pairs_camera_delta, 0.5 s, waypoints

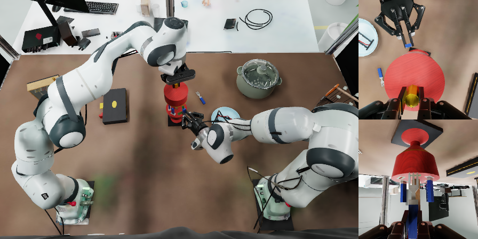R 31 -34 1116, -49 -58 65, -85 47 -23, 16. L -16 -169 1008, 0 44 90, -95 28 -14, 23. Camera 1208, 0 -44 -90

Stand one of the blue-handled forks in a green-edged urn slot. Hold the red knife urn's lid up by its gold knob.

R: position x=-18 y=-25 z=+13 rotation rx=-0.2 ry=+0.0 rz=-0.1 grip=-15 | L: position x=+0 y=+0 z=+0 rotation rx=-0.1 ry=+0.0 rz=+0.1 grip=-22
